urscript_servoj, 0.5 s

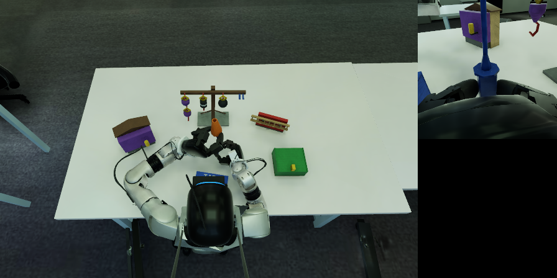R joints -20 -13 14 -38 21 83 -28, 312 -28 77, 30 93 -22, 95 -32 -4, 18, tips -28 74 127, -28 99 122, -56 44 53. L joints -62 51 -63 -4 81 20 63, 309 -25 245, 72 -69 0, -69 -71 16, 37, tips 25 60 123, 30 109 125, 53 41 49. Camera -126 -10 995, 48 1 -88, 0 -100 -2
servoj([-0.3550, -0.2342, 0.2405, -0.6567, 0.3718, 1.4519, -0.4833]) # right
rq_move(207) # right
set_thumb([-0.028, 0.074, 0.127]) # right
set_index([-0.028, 0.099, 0.122]) # right
set_middle([-0.056, 0.044, 0.053]) # right
servoj([-1.0851, 0.8825, -1.1019, -0.0638, 1.4124, 0.3417, 1.1045]) # left
rq_move(155) # left
set_thumb([0.025, 0.060, 0.123]) # left
set_index([0.030, 0.109, 0.125]) # left
set_middle([0.053, 0.041, 0.049]) # left

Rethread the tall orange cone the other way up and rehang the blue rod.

servoj([-0.3558, -0.2342, 0.2399, -0.6581, 0.3762, 1.4533, -0.4867]) # right
rq_move(254) # right
set_index([-0.028, 0.100, 0.122]) # right
servoj([-1.1415, 0.8783, -1.1453, 0.0184, 1.5362, 0.3257, 1.1638]) # left
rq_move(192) # left
set_index([0.030, 0.110, 0.125]) # left
